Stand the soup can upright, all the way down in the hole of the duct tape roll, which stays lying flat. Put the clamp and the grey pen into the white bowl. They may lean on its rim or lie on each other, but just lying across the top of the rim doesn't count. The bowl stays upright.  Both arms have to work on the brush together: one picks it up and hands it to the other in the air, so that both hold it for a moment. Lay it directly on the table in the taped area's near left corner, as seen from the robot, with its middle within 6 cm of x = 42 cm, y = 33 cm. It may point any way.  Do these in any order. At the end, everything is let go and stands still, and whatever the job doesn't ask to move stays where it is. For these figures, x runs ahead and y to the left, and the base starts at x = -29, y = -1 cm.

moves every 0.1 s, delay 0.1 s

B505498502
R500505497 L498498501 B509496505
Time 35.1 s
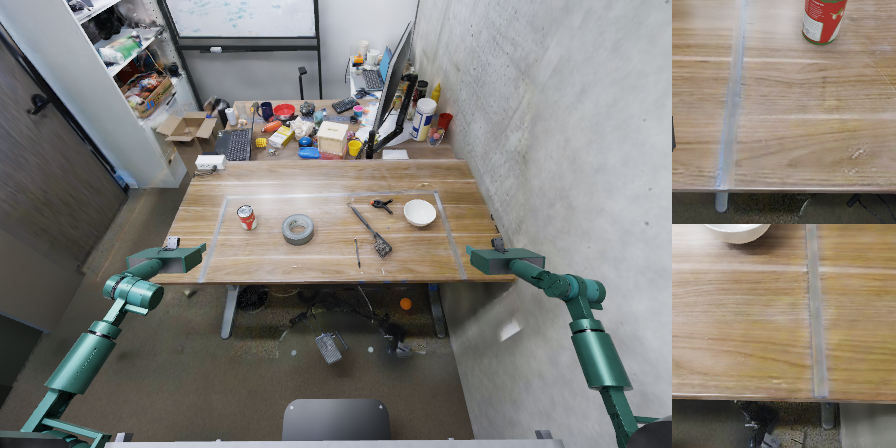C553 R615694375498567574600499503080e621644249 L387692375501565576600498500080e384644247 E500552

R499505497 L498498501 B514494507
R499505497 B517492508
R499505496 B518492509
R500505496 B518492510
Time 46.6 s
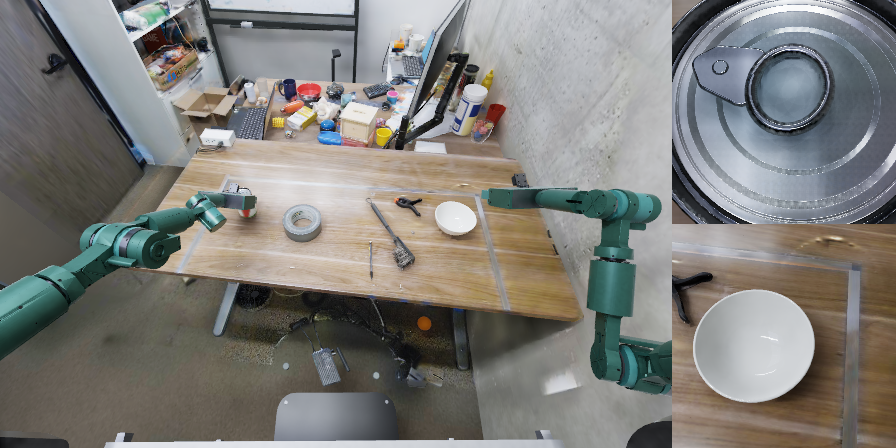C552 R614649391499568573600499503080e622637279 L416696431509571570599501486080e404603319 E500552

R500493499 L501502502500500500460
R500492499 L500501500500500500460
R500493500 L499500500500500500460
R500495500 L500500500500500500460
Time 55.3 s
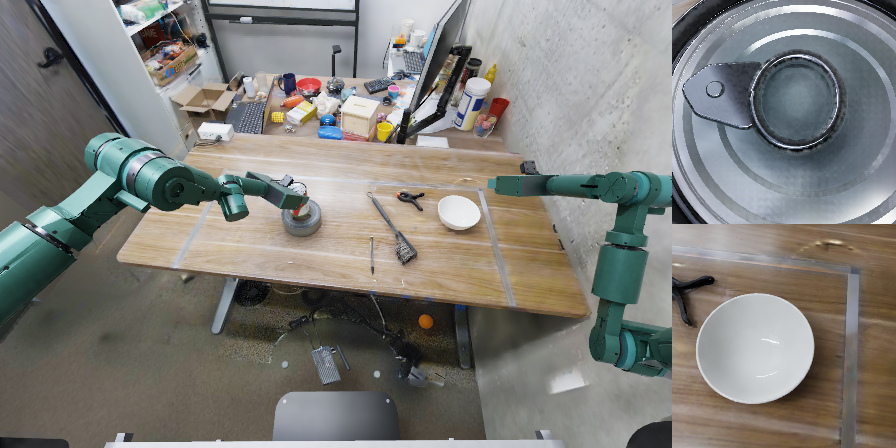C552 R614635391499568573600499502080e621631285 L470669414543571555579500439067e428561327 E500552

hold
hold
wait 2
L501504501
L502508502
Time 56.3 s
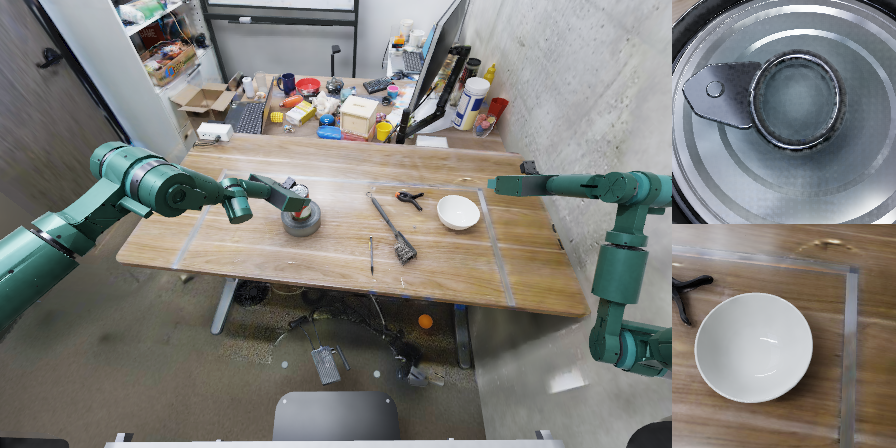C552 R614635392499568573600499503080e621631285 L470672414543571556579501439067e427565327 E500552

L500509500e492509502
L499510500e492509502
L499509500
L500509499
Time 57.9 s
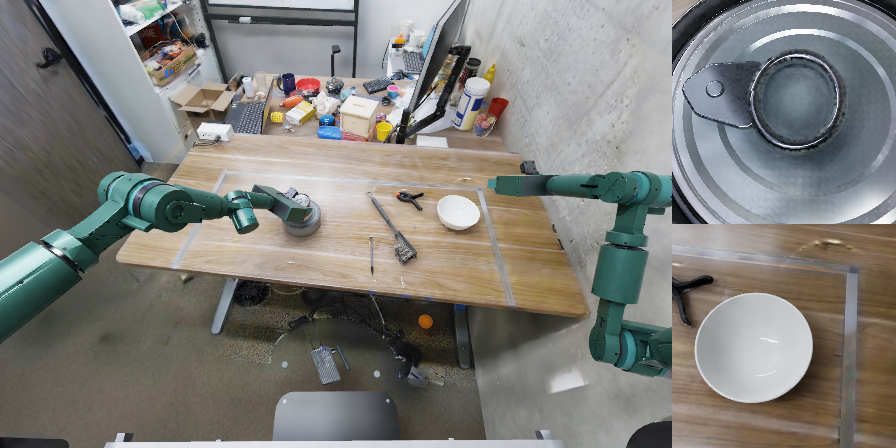C552 R614635392499568573600499503080e621631285 L471682414543571555579500439067e422577326 E500552

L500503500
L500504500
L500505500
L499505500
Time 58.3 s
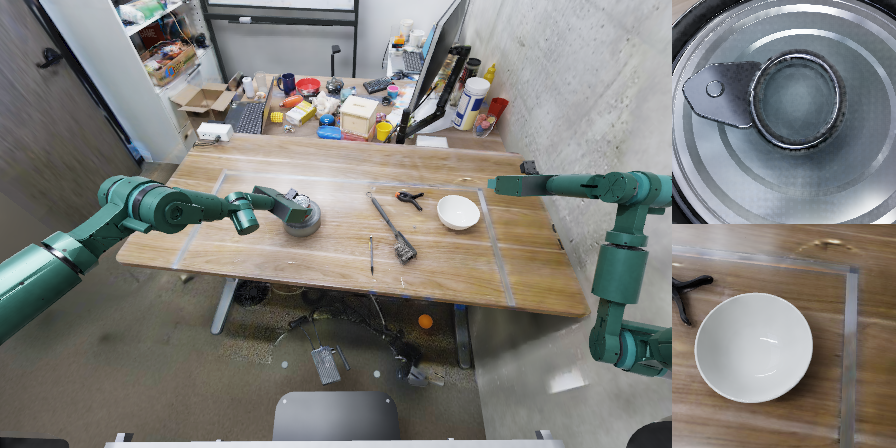C552 R614635392499568573600499503080e621631285 L471684414543571555579500439067e421579326 E500552

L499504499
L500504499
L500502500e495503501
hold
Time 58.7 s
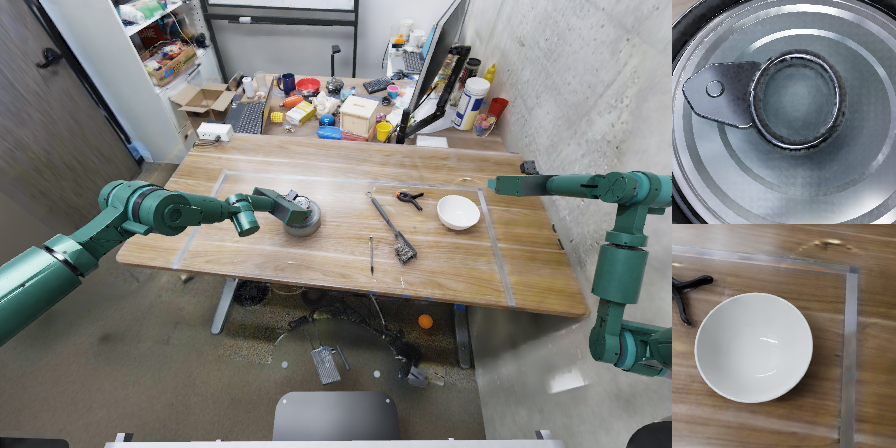C552 R614635392499568573600499503080e621631285 L471685414543572555579501438067e420581326 E500552

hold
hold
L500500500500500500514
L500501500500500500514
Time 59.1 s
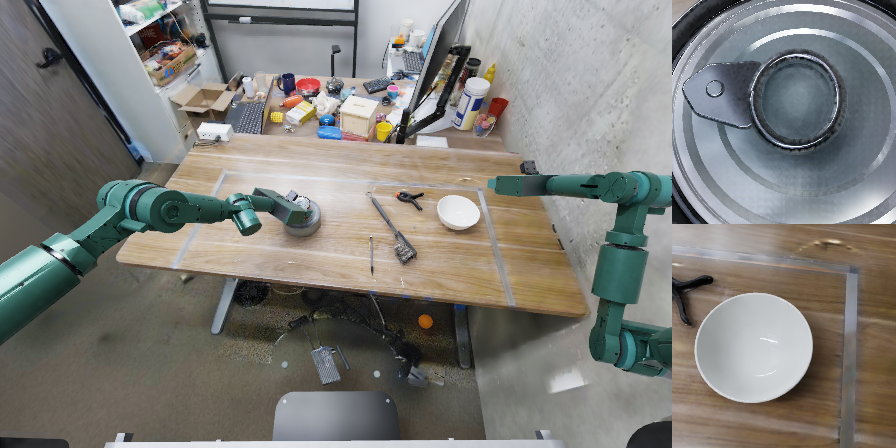C552 R614635392499568573600499503080e621631285 L471685414543571555579500439068e420581326 E500552

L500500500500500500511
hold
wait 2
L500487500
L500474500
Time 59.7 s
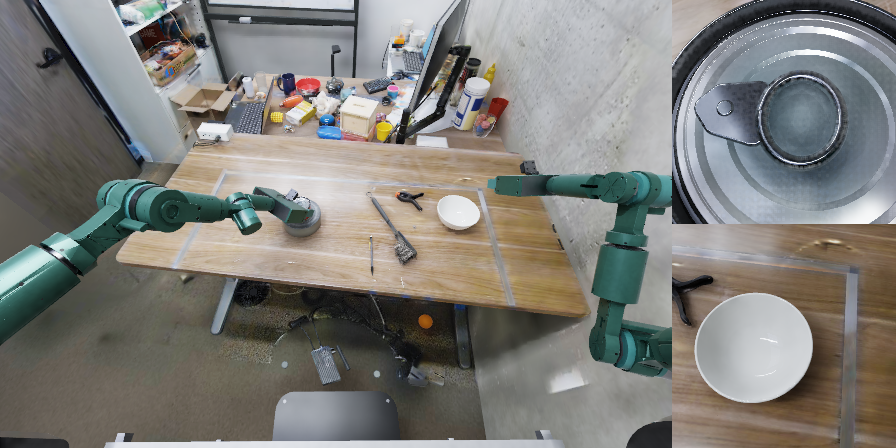C552 R614635392499568573600499503080e621631285 L471684414543571555579500439080e420578327 E500552

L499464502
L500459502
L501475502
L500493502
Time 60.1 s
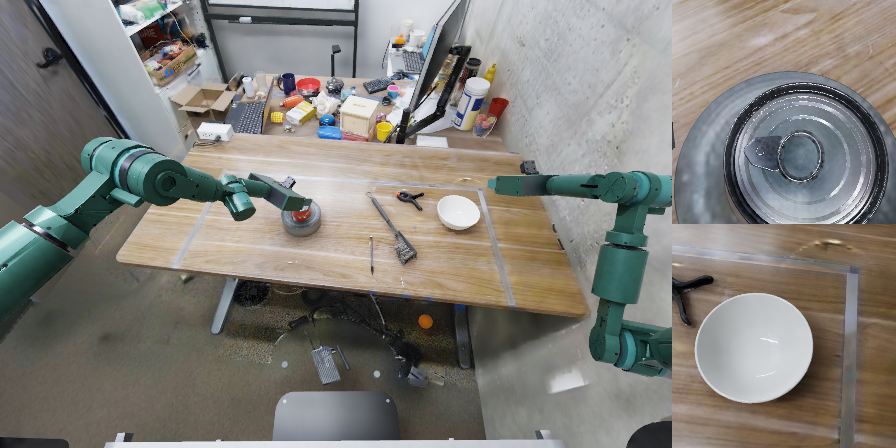C552 R614635392499568573600499503080e621631285 L470671414543571556579501439080e425563328 E500552

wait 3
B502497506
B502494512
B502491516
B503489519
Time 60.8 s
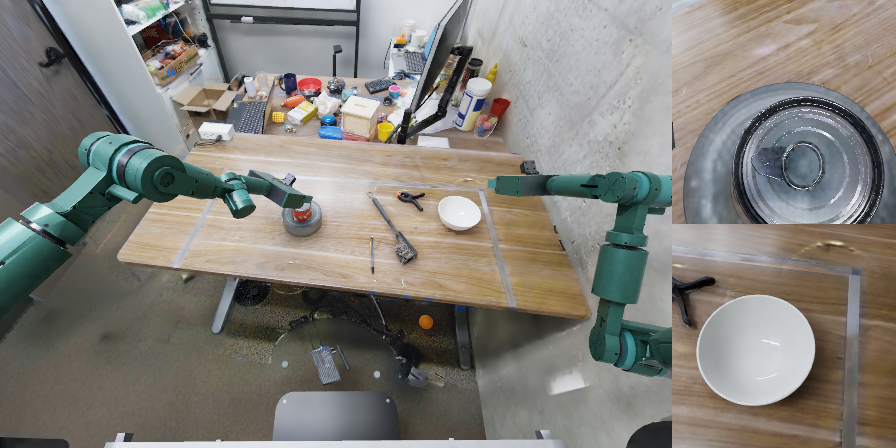C552 R613635392499568573600499503080e621631286 L470668415543571556579501439080e425561328 E500552

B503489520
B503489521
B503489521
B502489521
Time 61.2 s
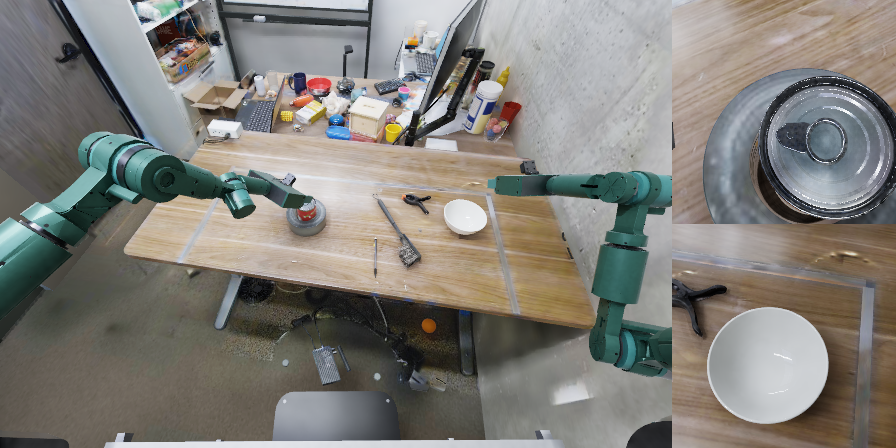C552 R613638391499568573600499503080e620634285 L470671414543571556579501439080e424564328 E500552

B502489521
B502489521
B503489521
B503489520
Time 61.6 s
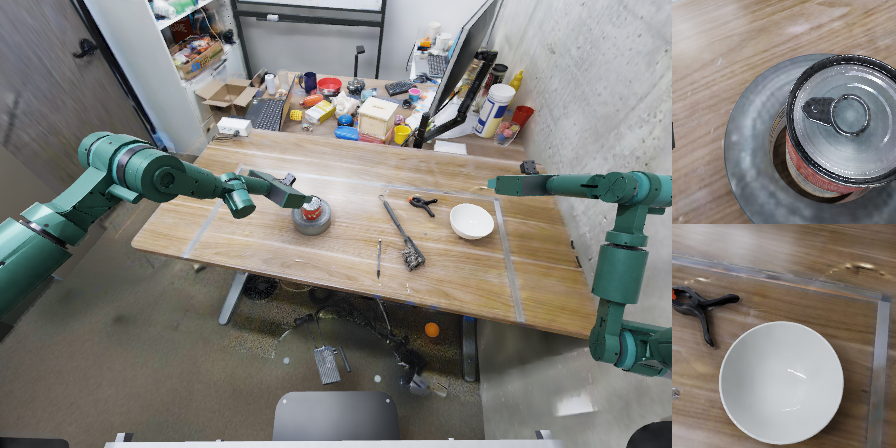C552 R613638391499568573600499503080e620634285 L470671414543571556579501439080e424564328 E500552

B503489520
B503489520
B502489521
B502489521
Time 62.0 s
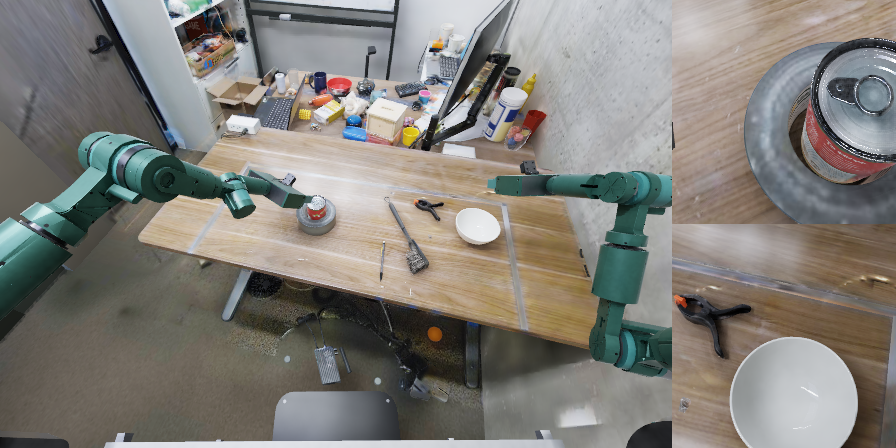C552 R615637390499568573600499503080e624633284 L473670412543571556579501439080e427563326 E500552

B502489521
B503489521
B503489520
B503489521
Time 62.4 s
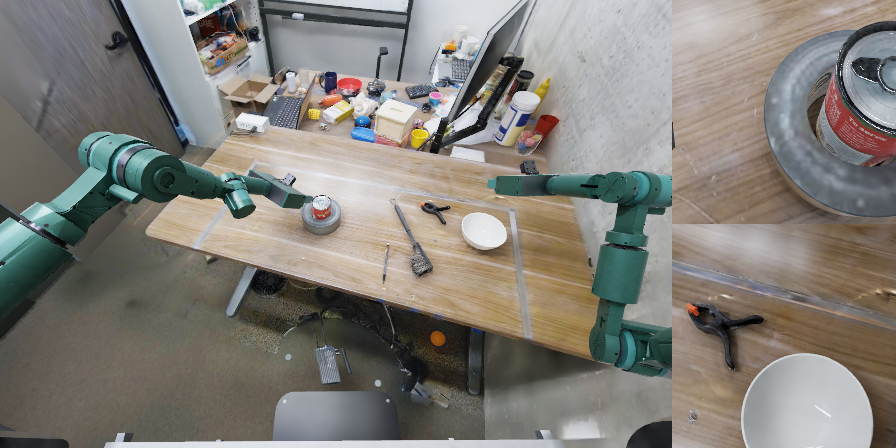C552 R613637390498568573600499504080e623633284 L470670411542571557580501440080e426563324 E500552

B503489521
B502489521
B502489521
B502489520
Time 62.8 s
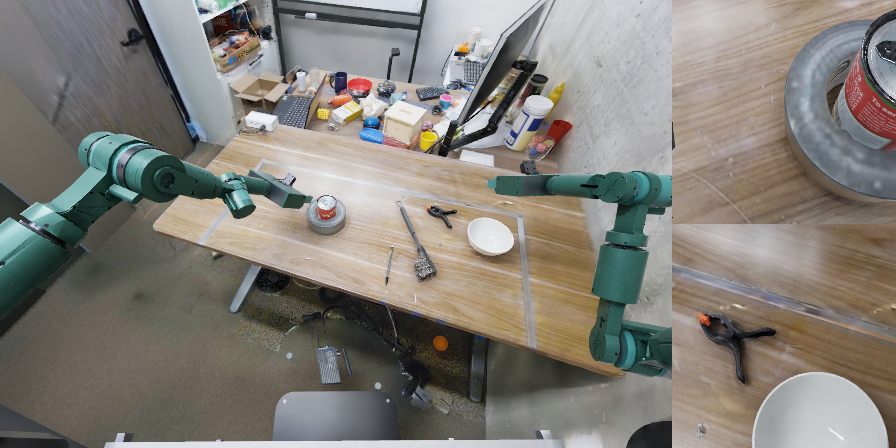C552 R614637392498568573600499503080e623633286 L471670415543571556579501439080e426563328 E500552

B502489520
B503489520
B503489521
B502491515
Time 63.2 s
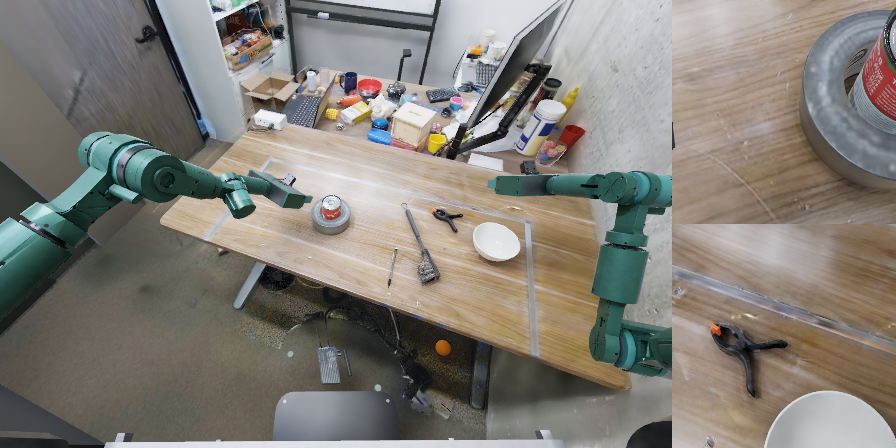C553 R614638389500568573600499502080e620634282 L471672413544571556578501438080e425565327 E500552

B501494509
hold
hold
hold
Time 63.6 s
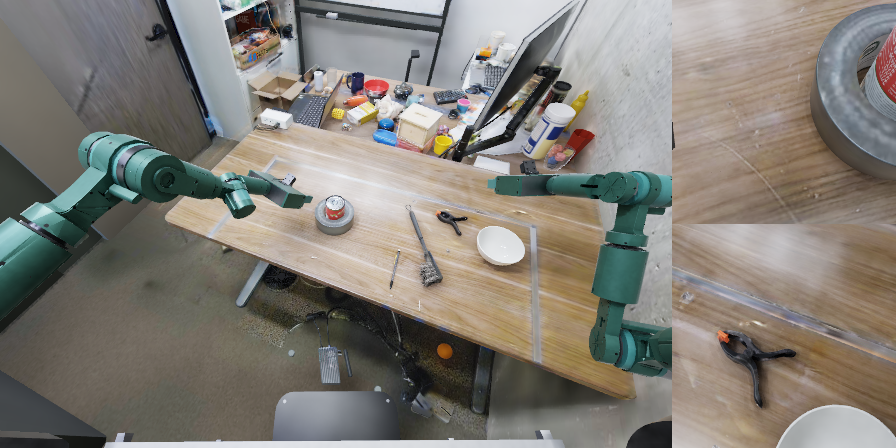C553 R614638388500568573600499501080e620634282 L471672414544571555578501438080e425565327 E500552

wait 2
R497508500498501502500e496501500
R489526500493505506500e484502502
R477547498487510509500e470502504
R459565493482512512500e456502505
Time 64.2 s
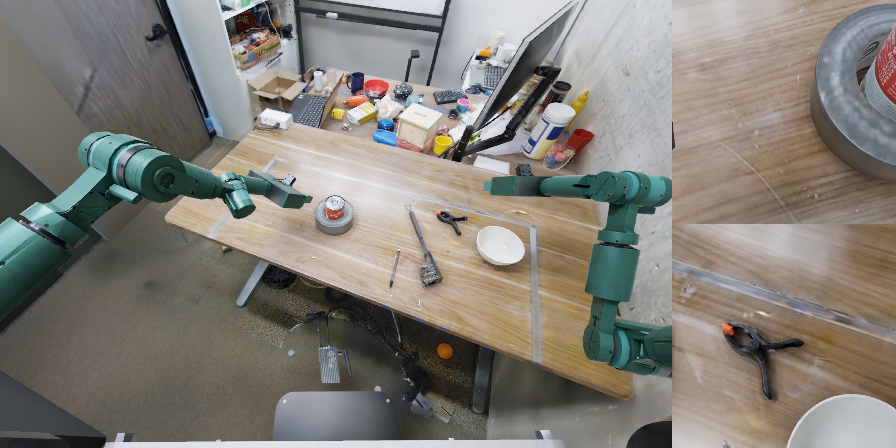C553 R612645388500572569600504495080e615634283 L471672414544571555578501437080e425565327 E500552

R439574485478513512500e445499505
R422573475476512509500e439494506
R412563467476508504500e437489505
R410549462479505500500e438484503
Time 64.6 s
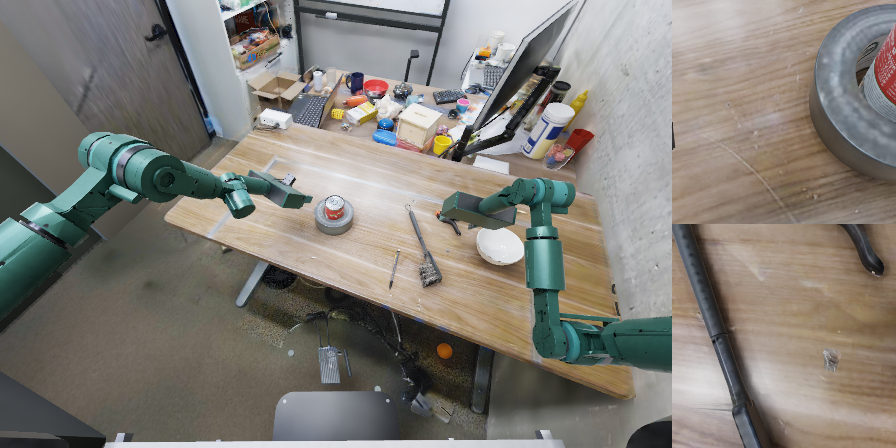C553 R590672383498589546596515474080e596634285 L471672414544571555578501438080e425565327 E500552

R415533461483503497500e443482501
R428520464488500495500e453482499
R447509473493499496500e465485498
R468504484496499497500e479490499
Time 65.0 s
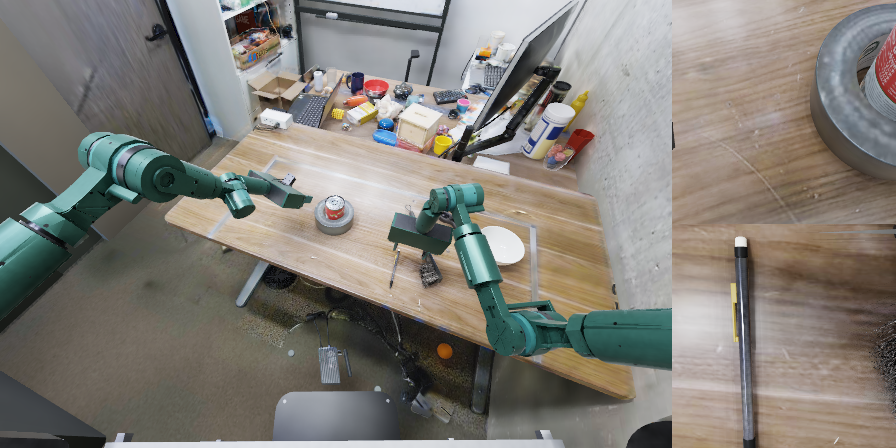C553 R552689366504598520594503466080e572626286 L471672414544571555578501438080e425565327 E500552

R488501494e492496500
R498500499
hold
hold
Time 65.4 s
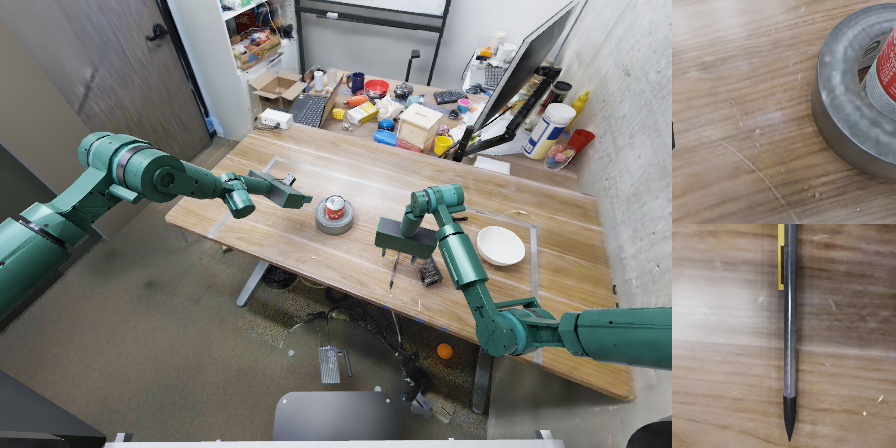C553 R546690363505598517594501467080e567624285 L471672414544571555578501438080e425565327 E500552

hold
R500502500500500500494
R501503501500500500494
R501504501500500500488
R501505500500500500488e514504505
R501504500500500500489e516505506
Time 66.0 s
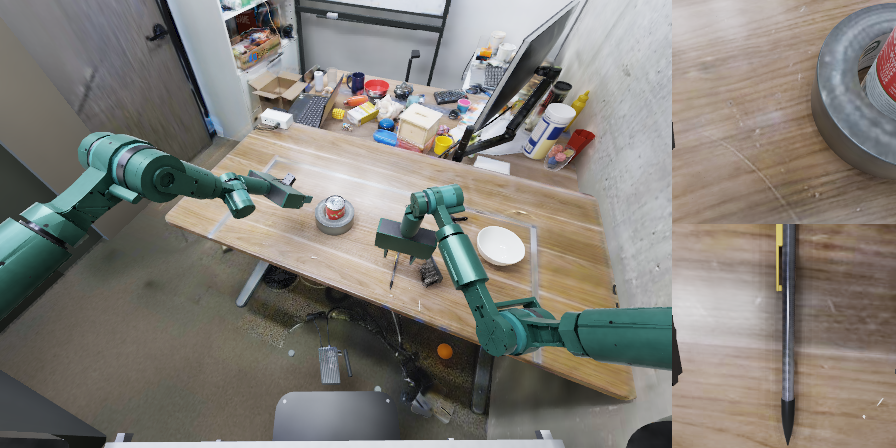C553 R546691363505598517594501467068e568624286 L471672414544571555578501438080e425565327 E500552

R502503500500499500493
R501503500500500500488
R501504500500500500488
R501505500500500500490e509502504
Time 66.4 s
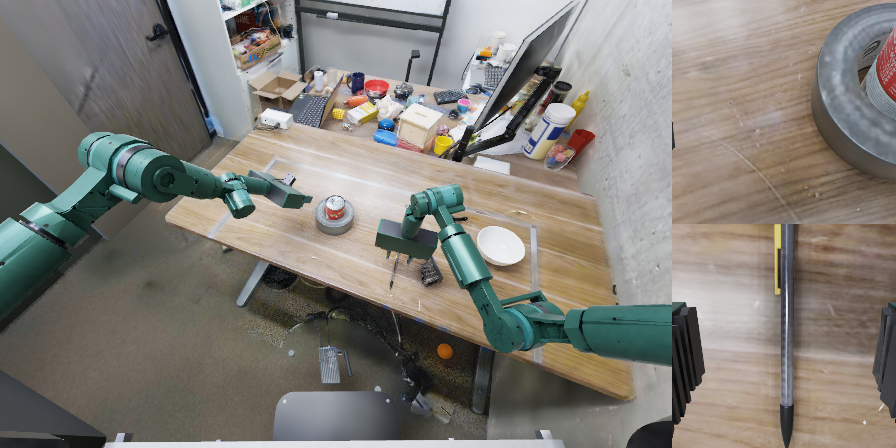C553 R547692363505598517594501467055e571625287 L471672414544571555578501438080e425565327 E500552

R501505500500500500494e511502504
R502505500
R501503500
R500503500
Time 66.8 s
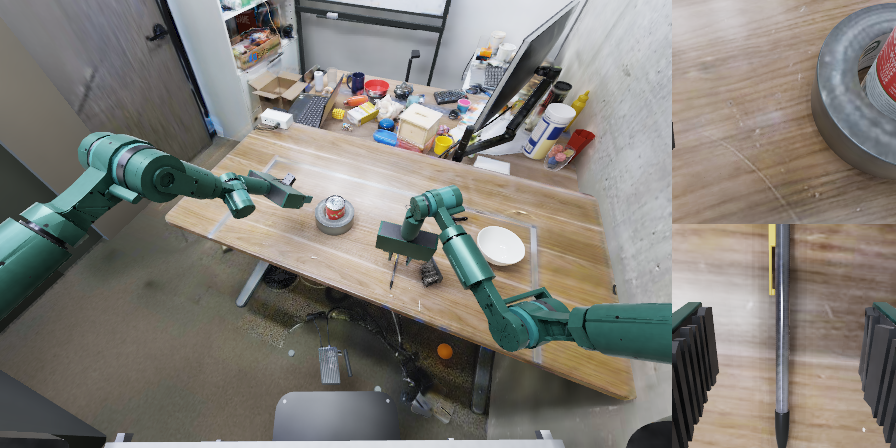C553 R547693363505598517594501467046e574626288 L471672414544571555578501438080e425565327 E500552

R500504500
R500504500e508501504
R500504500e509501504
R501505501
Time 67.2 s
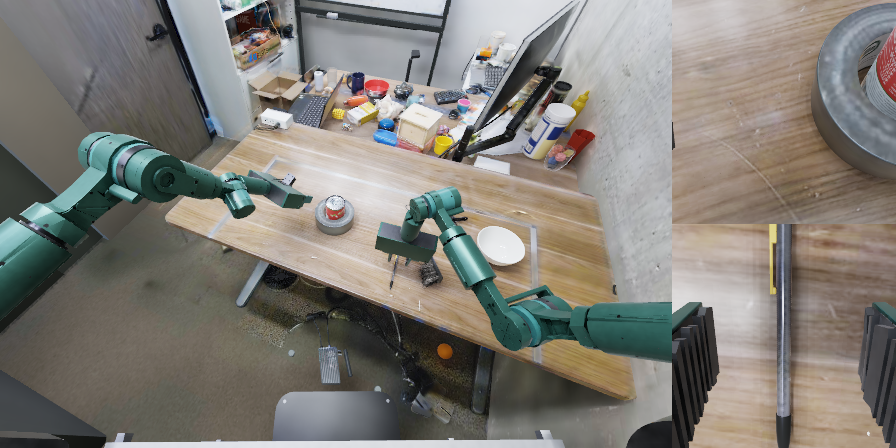C553 R547695363505598517594501467045e576626288 L471672414544571555578501438080e425565327 E500552

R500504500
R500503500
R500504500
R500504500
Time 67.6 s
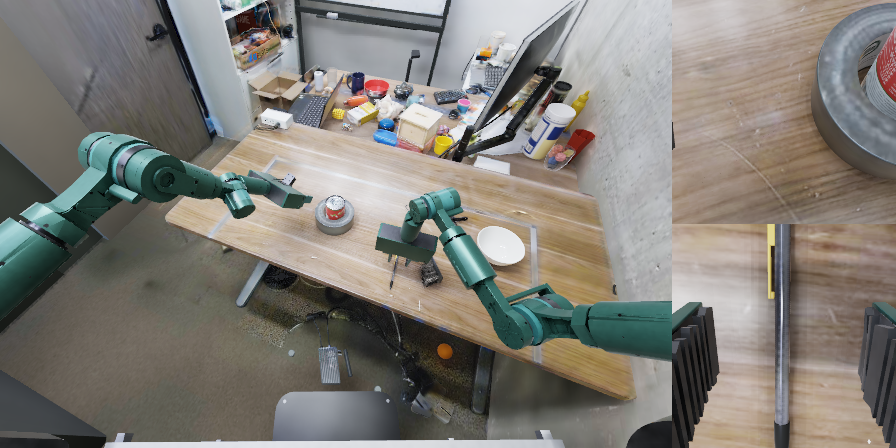C553 R547696363505598517595501467045e577626289 L471672414544571555578501438080e425565327 E500552

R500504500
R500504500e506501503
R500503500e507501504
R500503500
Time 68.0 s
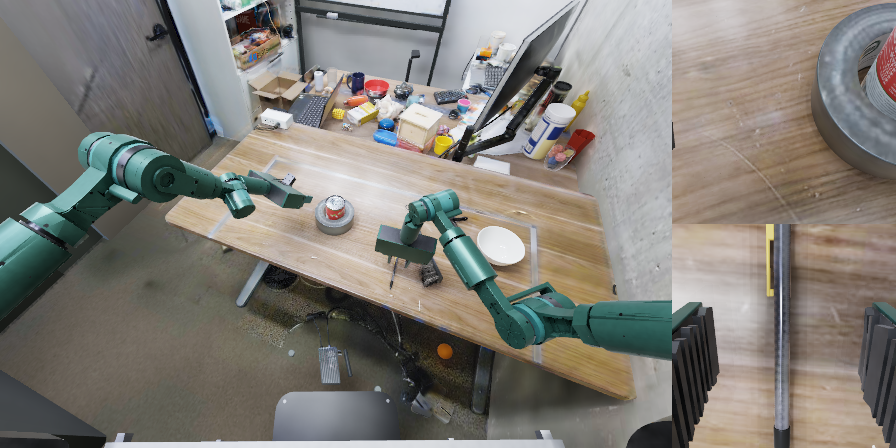C553 R547698363505598517594501467045e578626289 L471672414544571555578501438080e425565327 E500552

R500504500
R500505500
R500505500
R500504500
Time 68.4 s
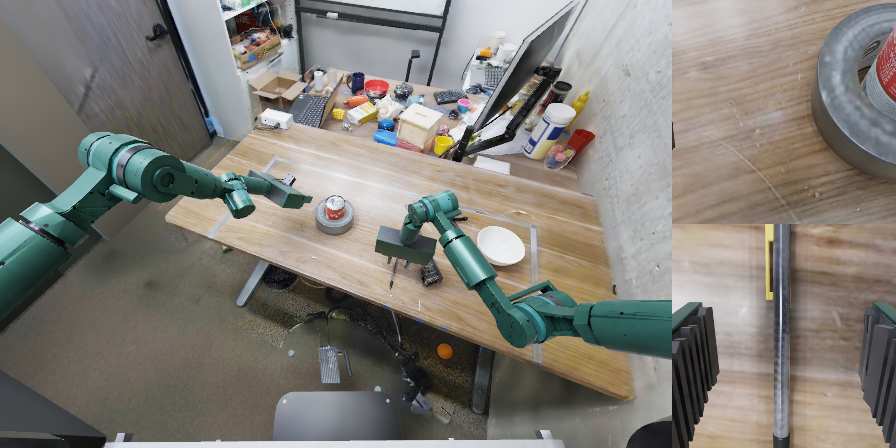C553 R547699363505598517595501467045e578626290 L471672414544571555578501438080e425565327 E500552

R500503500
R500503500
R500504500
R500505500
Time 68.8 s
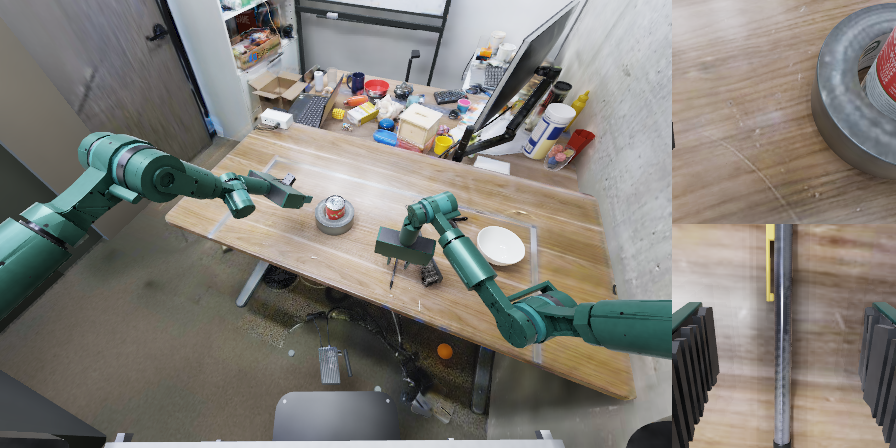C553 R547700363505598517595501468045e578626290 L471672414544571555578501438080e425565327 E500552

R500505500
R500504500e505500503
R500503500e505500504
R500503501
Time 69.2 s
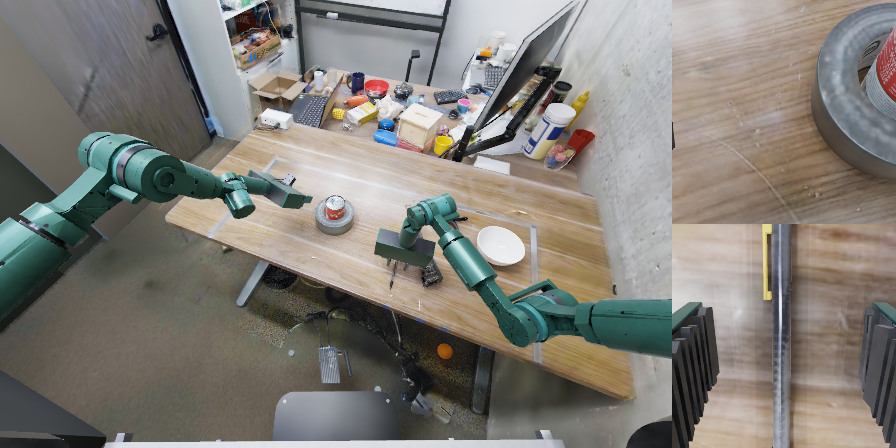C553 R547702363505598517594501467045e579626290 L471672414544571555578501438080e425565327 E500552

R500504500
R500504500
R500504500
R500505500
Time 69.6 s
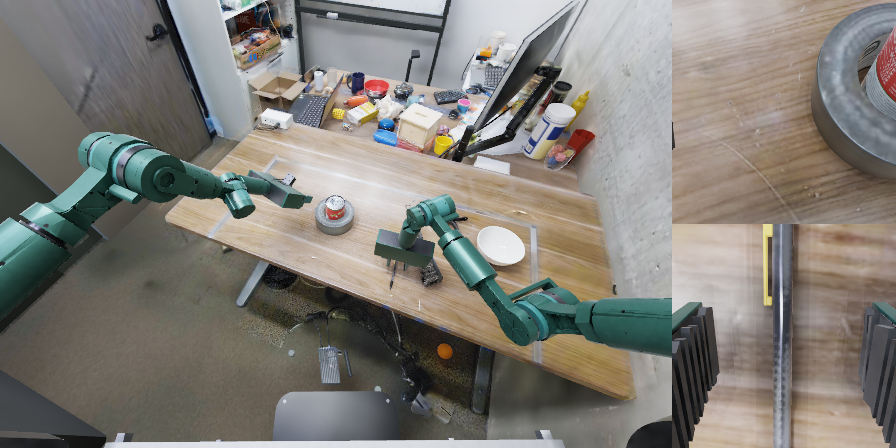C553 R547703363505598517595501467045e580626290 L471672414544571555578501438080e425565327 E500552

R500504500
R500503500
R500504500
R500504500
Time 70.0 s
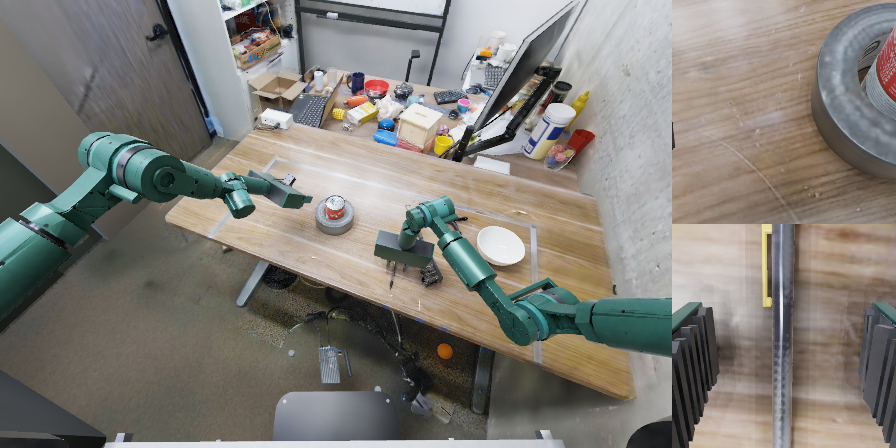C553 R547704363505598517595501468045e580626290 L471672414544571555578501438080e425565327 E500552

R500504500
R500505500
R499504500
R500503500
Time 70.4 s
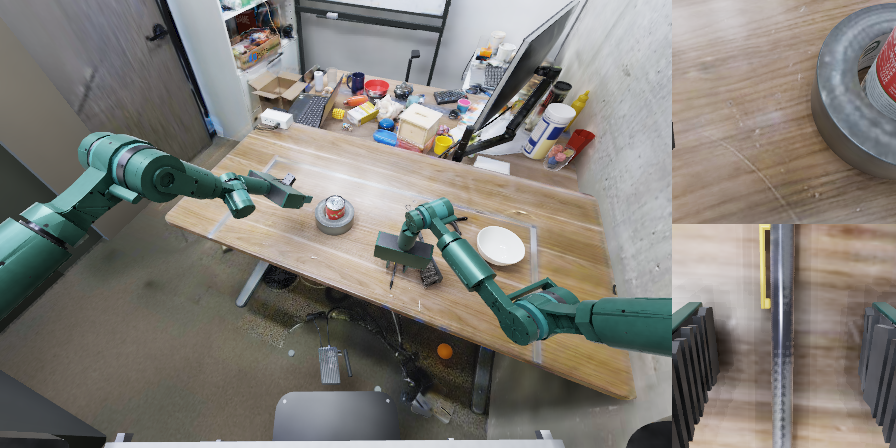C553 R547705363505598517594501467045e580626291 L471672414544571555578501438080e425565327 E500552

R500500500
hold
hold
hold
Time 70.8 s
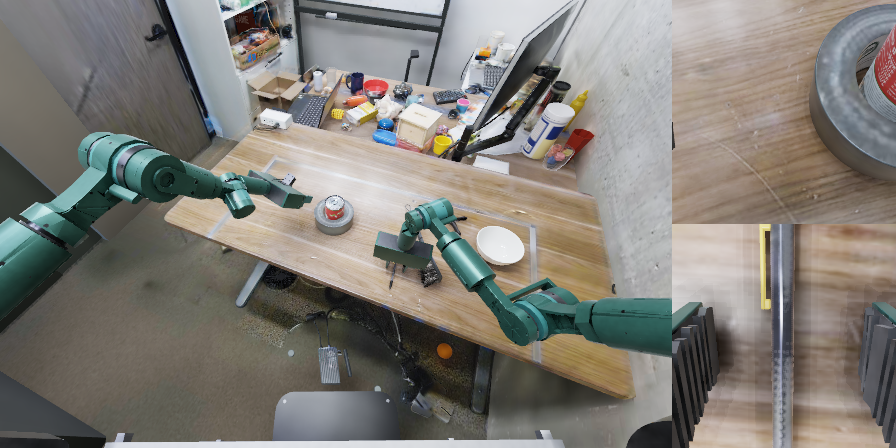C553 R547705363505598517594501467045e579626290 L471672414544571555578501438080e425565327 E500552

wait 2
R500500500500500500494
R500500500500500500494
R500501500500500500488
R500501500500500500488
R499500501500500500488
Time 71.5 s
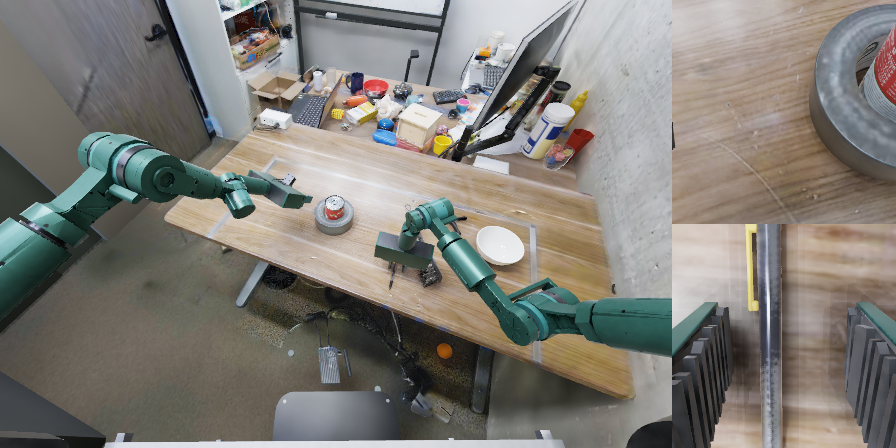C553 R548705363506598517594500467034e580626291 L471672414544571555578501438080e425565327 E500552

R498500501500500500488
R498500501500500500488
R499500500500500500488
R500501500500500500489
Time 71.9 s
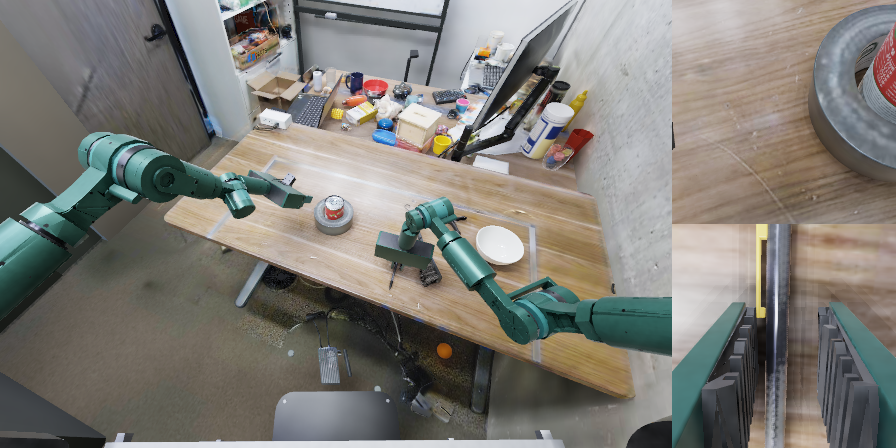C553 R548705363506598517594500467017e580626291 L471672414544571555578501438080e425565327 E500552

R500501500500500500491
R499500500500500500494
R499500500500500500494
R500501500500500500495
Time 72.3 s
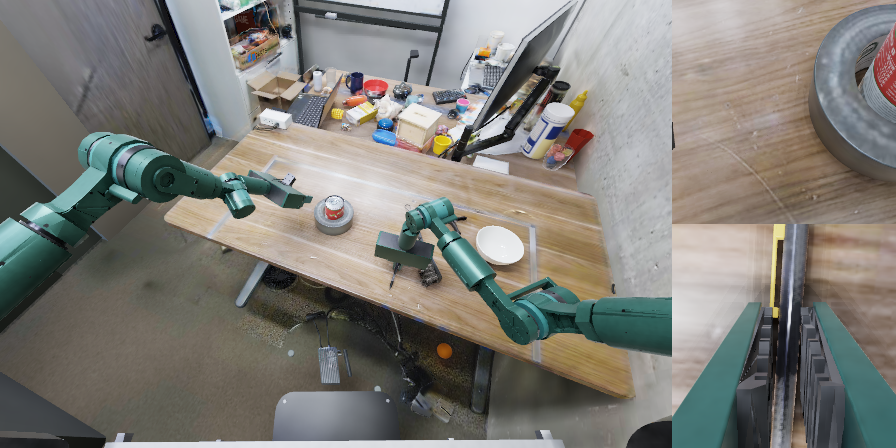C553 R548705363506598517594500467009e580626291 L471672414544571555578501438080e425565327 E500552

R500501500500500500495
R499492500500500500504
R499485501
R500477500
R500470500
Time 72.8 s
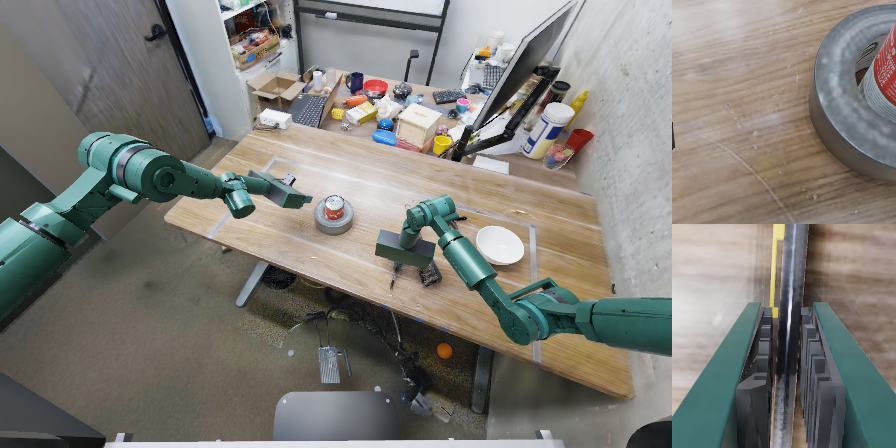C553 R548702362506599516594500466010e580626291 L471672414544571555578501438080e425565327 E500552

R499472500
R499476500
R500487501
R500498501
